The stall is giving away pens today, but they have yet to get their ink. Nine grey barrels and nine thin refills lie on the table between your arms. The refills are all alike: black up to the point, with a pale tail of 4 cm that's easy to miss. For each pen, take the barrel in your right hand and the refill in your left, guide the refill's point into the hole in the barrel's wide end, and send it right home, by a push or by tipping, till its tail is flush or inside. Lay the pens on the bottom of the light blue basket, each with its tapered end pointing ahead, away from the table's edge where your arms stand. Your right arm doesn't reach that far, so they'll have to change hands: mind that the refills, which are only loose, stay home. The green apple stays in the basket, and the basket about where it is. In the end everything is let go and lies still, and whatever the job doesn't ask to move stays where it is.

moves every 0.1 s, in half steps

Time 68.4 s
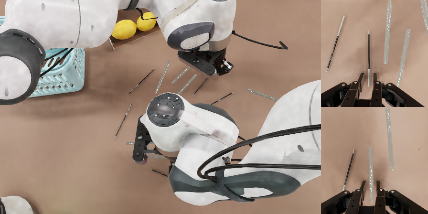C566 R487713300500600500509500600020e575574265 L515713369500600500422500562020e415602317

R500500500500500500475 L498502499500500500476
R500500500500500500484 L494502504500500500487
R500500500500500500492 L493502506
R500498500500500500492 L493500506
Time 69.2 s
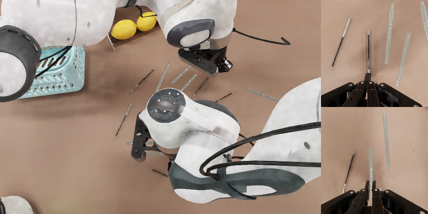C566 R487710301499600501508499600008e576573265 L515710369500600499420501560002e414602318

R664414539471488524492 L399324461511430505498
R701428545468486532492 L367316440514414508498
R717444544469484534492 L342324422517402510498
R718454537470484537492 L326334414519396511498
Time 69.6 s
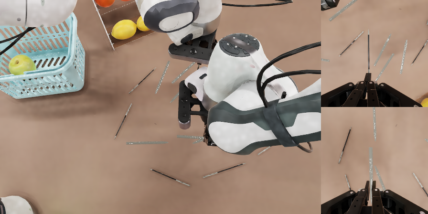C566 R509701311487598484503516599008e594561271 L505687366498600503403498525002e404580313

R710456531474484539492 L317348410530390511498
R500500500500500500492 L500500500500500500498
R500500500 L500500500500500500498
R494498499 L507494508501506498498
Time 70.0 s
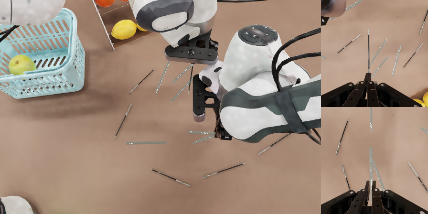C566 R516701314486597482502519598008e598560272 L500683364496600505401495515002e402575310

R495498498 L509490509
L508488510
L508486510
L508486510
R524492496 L482476516
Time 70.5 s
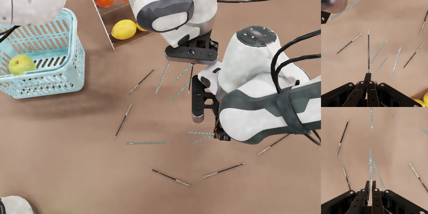C566 R516701313486597482502519598008e598559271 L500683364496600505401495515002e401575310

R551486490 L452468520
R589474492495498506492 L415442508508480501498
R621460495490494513492 L389416489515458505498
R623442525475486535492 L405396448530424507498
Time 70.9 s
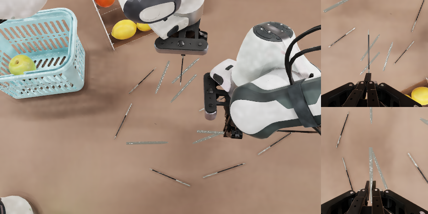C566 R525701315484596479501522598008e602557272 L492678369494599508400494504002e398570308

R614432549463480552492 L428386412541402507498
R586426576453476569492 L452388388552388506498
R557428598449474582492 L462394386558386507498
R519448574464482565492 L465422418548414506498
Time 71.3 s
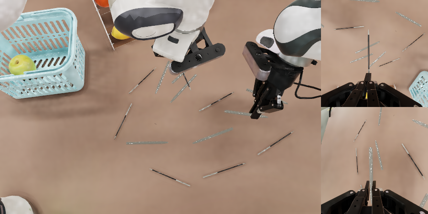C566 R541691325462581456483540590008e613557277 L488663355483596524411495454002e397558293

R472450562473486554492 L473428429558418502498
R433446542480488544492 L476436436565416501498
R427450520485488533492 L479452453555434501498
R442460511491492525492 L497448439566434499498
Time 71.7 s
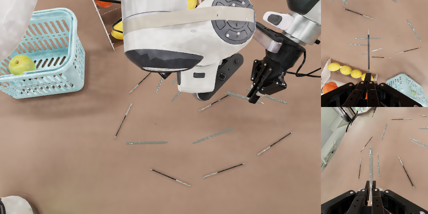C566 R537686332452569447472545585008e615562287 L487654346469586541433511426002e401556284

R467474505496496518492 L510440434579430496498
R482482501498498514492 L538462440577438495498
R487482499497500512492 L572494443566450495498
R487482499497500512492 L564516465539468496498
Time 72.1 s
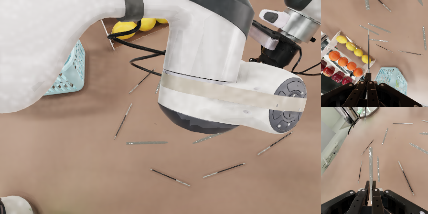C566 R535685333450567445470545584008e615563288 L491647336457568560455541421002e410559279

R491484500498500510492 L542526490519480497498
R496490500499500506492 L518522508505486498498
R498496499 L504506515501490498498
L500496509501494498498
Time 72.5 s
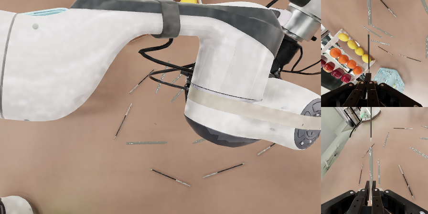C566 R534683333447565445468545584008e616563288 L495651336454565561460546421002e417564280

L500494500
L501498494
L499502493
L500504491
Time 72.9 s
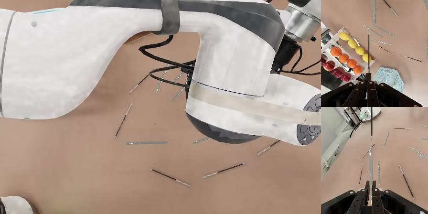C566 R534683333447565445468545583008e616563288 L495650336453564561461547421002e417564281

L499504493
L498504495
L499504497
L499504497
hold
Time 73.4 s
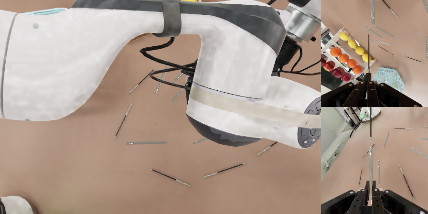C566 R534683333447565445468545583008e616563288 L495650336453564561461546421002e417565280

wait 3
R502494505
R501486512
R501486512
R502486510
R503488508
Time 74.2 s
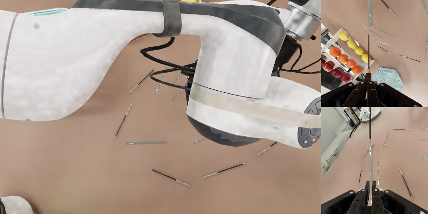C566 R534683334447565445468544584008e616563288 L495650336453565560461546420002e417565280

R505490504
R503490503
R503490503
R503490503
R504492502
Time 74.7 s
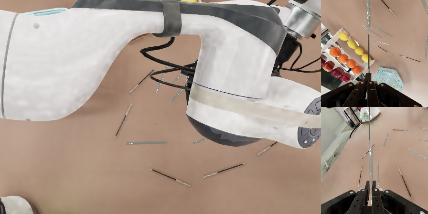C566 R534682334447565445468544584008e616563288 L495650336453565560461546420002e417565280

R504496500
R505498498
R503500497
R503500497
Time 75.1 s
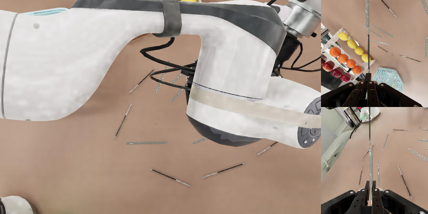C566 R534681334447565445468545584008e616563288 L495650336453565560461546420002e417565280

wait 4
R502502496
R500502496
R500502496
R500502496
R500502496
hold
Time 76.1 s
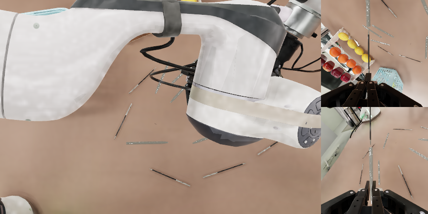C566 R534681334448565445468545583008e616563288 L495650336453565560461546420002e417565280

hold
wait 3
R492496503
R485490504
R485492504
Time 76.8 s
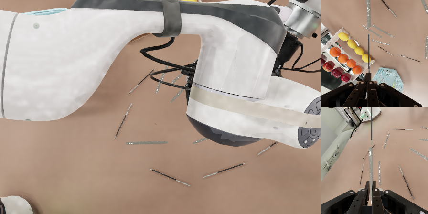C566 R534681333448565445468545583008e616563288 L495650336453565560461546420002e417565280

R487494505
R489496506
R492498507
R492500507
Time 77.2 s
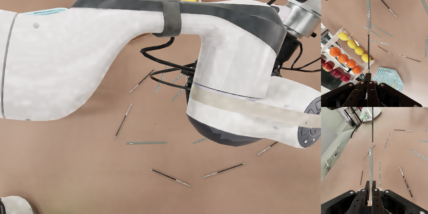C566 R533680333448565445468545583008e616563287 L495650336453565560461546420002e417565280

R492500507
R493500506
R493502506
R496502505
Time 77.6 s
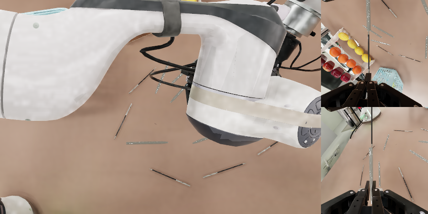C566 R533679334448565445468545584008e616563287 L495650336453565560461546420002e417565280

R498504504
R498504504
R499504502
R499504502
R499504502
R499504502
hold
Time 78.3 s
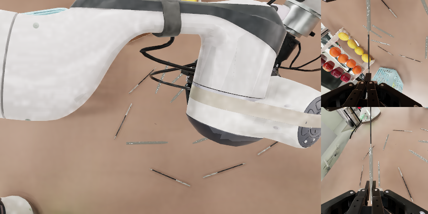C566 R533680334448565445468545584008e616563288 L495650336453565560461546420002e417565280

hold
hold
hold
hold
hold
R500498500
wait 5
R501498498
R501498498
R501498498
hold
hold
hold
R501496498
R501494498
R501494498
R501494498
R501496498
R501496498
R502496496
R502496496
R502496496
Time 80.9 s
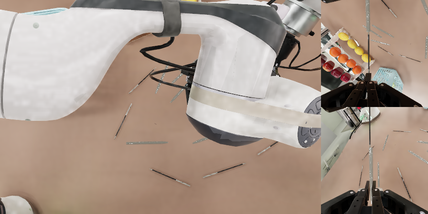C566 R532680334448565445468544584008e616563288 L495650336453565560461546420002e417565280

R503496497
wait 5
R503504499
R503504497
R503504497
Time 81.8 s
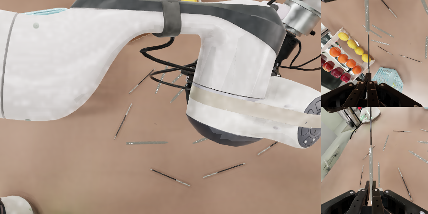C566 R533679334448565445468545584008e616563288 L495650336453565560461546420002e417565280

R503504499
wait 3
R496498500
R488494501
R488494501
R488494501
R490494502
R492496503
R492498503
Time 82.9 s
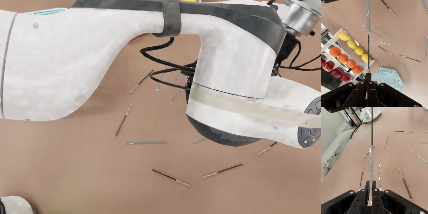C566 R532679334448565445468544584008e616563287 L495650336453565560461546420002e417565280

R494498504
R494498504
R494498504
R494500504
R495500502
R495500502
R497500503
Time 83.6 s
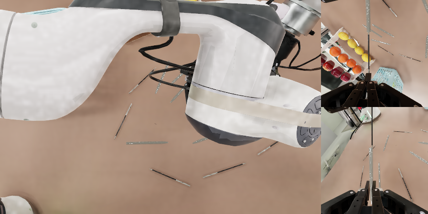C566 R532679334448565445468545584008e616563287 L495650336453565560461546420002e417564280

R497500503
R497500503
R497500503
R497500503
R497500503
R497500503
hold
R501504503
R505508502
R506506501
R506506501
R506506501
R506506501
R506506501
R506506501
R506504501
R506504501
R506504501
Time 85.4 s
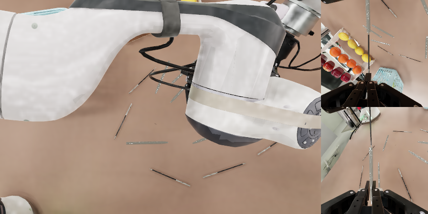C566 R532679334448565445468545584008e616563288 L495650335454565560461546420002e417564280

R506502501
R505502498 L497498503
R505502498 L494496504
R505502498 L494496504
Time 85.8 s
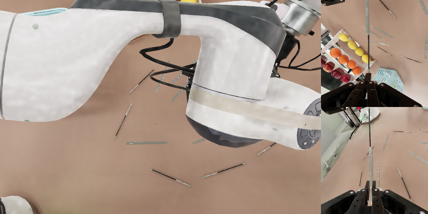C566 R532679334447565445468545584008e616563288 L496651335454565560461546420002e417564280

R505502498 L494496504
R505502498 L494496504
R503502497 L494496504
R503500497 L495496502
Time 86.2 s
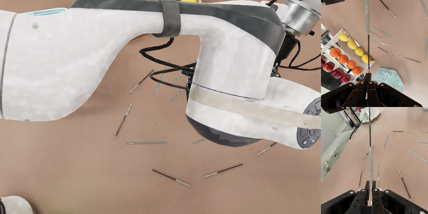C566 R532680335447565445468545584008e616563288 L496651335454565560461546420002e417564280

R503500497 L495496502
R502500496 L497496501
R502500496 L497496501
R502500496
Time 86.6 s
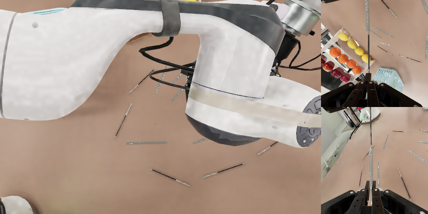C566 R532680335447565445468545584008e616563288 L495651336454565560461546420002e417564280

R502500496
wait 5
R499498502
R498500504
R498500504
R498500504
R498500504
R498500504
R498500504
R498500504
R498500504
R498500504
hold
hold
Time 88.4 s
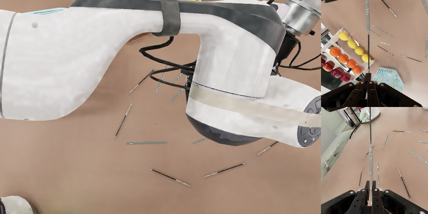C566 R532680335448565445468544584008e616563288 L495650336453565560461546420002e417564280

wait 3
R494498499
R489494500
R490494498
R492496499
R495498498
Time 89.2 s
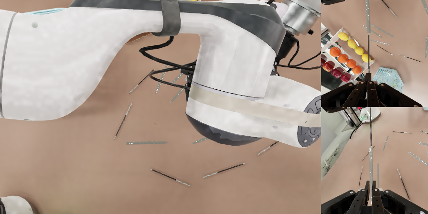C566 R531679335448565445467544584008e616563288 L495650336453565560461546420002e417564280

R496498498
hold
hold
hold
hold
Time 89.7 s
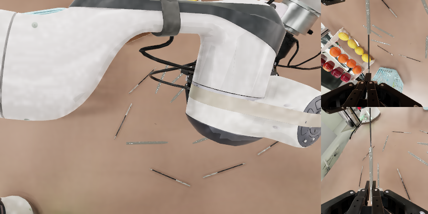C566 R531679335448565445468544584008e616563288 L495650336453565560461546420002e417564280

hold
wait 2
R496496500498500504492
R488492501
R479486502498502505492
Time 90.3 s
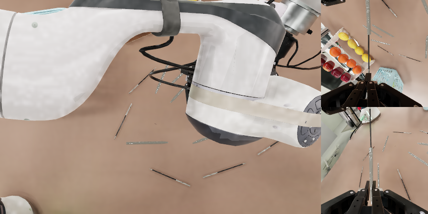C566 R531679335448565445468545584008e615563288 L495650336453565560461546420002e417564280

R471482500497502507492
R464476501497502507492
R460470502498502505492
R457468503
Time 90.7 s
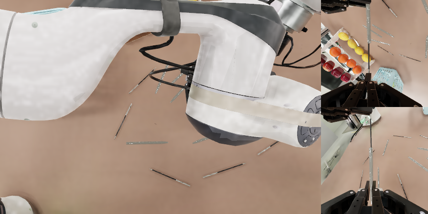C566 R526676335447564445467544583008e615563288 L495650336453565560461546420002e417564280

R455466502
R455466502
R458468501
R460468502 L501502498500500500523
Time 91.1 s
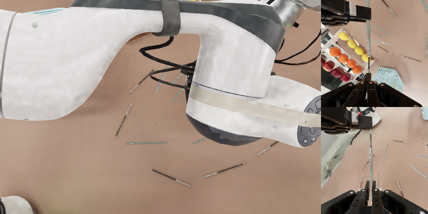C566 R521671335447564445467544583008e613563288 L495650336453565560461546420003e417564280

R462470501 L500502500500500500523
R461468500 L500500500500500500521
R458464501 L500500500500500500512
R455460502
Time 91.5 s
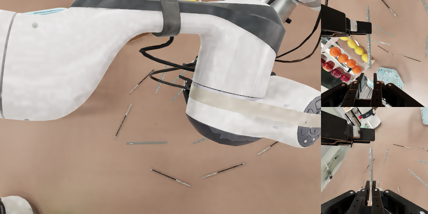C566 R515667335447564445467544583008e612563287 L495650336453565560461546420025e417564280

R453458501
R458462501
R462468501
R471476502
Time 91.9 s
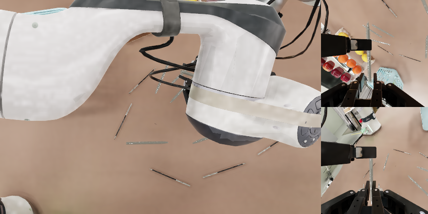C566 R510662335447564445467544584008e611563286 L495650336453565560461546420025e417564280

R479482502
R486488502
R492494503
R495496502
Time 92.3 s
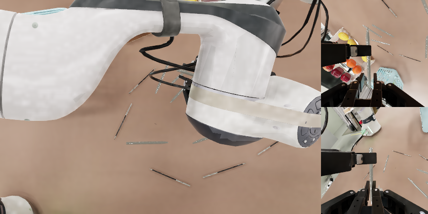C566 R508660335447564445467544584008e610563286 L495650336453565560461546420025e417564280

R495498502
R495496502
R495496502
R497498501
hold
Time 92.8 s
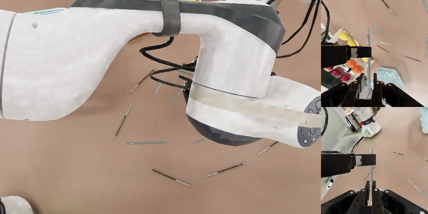C566 R507660335446563445467545583008e610564287 L495650336453565560461546420025e417564280

hold
hold
hold
L500500500500500500475
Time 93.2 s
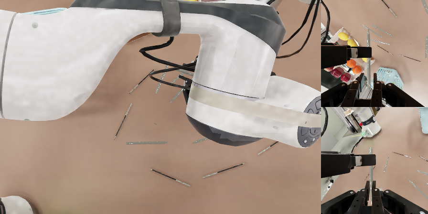C566 R507660335445563445467545583008e610564287 L495650336453565560461546420024e417564280

R502498501 L500500500500500500475
L500500500500500500478
L500500500500500500488
L498500499500500500490
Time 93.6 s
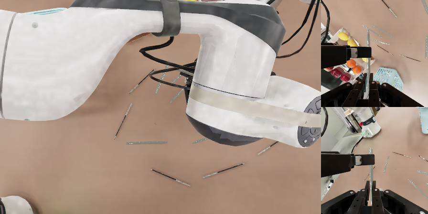C566 R507660335445563445467545583008e610564287 L495650336453565560461546420010e417564280

L498500499500500500491
R500498500502500501521 L497500501500500500491
R500498500502500501521
R522496510502500501519 L478486501501500498491
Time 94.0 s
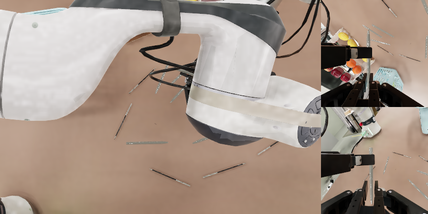C566 R507660335445563445467545583021e610564287 L495650336453565560461546420010e416564280

R546494521502500501511 L459472503499498497490
R510526516508502493500 L408462513497484477490
R466558507514502484500 L362456523494470455490
R456556495514500484500 L332472536490450430490
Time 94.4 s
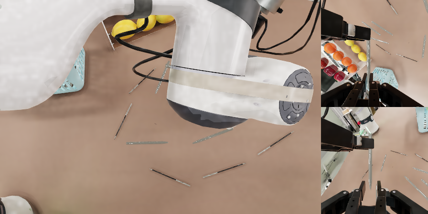C566 R509662338446565447469543585028e610564287 L487647338455572553474546415010e408558278

R458548490509500484500 L316488542490434416490
R431564486513502482500 L306506541489418414490
R404586489518506475500 L305520537485410416490
R374608473527508464500 L309530534485400423490
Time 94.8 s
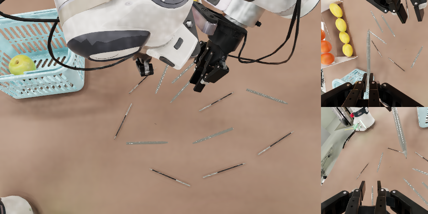C566 R499671334451572451472540587028e603567287 L463647347473592528527535410010e386546268

R353622455535508457500 L314532532483394431490
R355622432548514443500 L319534532483388442491
R367616420559518432500 L324534534481384450490
R388616412565522429500 L327534538483380459491
